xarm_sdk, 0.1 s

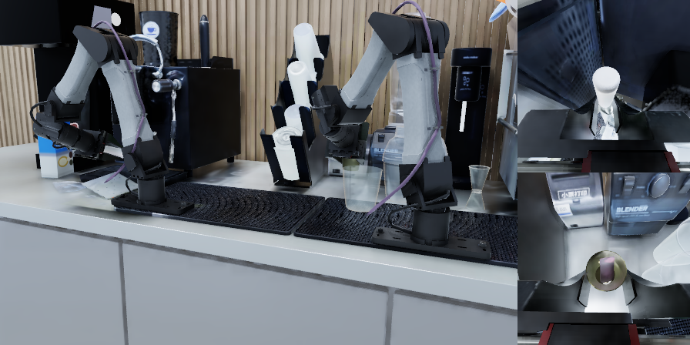R 370 -86 94, 91 -12 -38, -13 -99 2, 55. L 198 578 91, 91 -8 -41, 41 -7 91, 27. Camera -831 -329 306, 90 39 -21, 40 -92 0
right.set_servo_cartesian([370.5, -85.8, 94.3, 177.5, -67.3, -5.0])
right.set_gripper_position(536)
left.set_servo_cartesian([198.5, 578.2, 90.7, 114.4, -1.7, 84.1])
left.set_gripper_position(260)

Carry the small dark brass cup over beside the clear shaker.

right.set_servo_cartesian([321.8, -92.3, 100.6, 174.2, -66.9, -4.6])
right.set_gripper_position(134)
left.set_servo_cartesian([196.5, 519.6, 90.1, 114.5, 0.8, 78.6])
left.set_gripper_position(0)
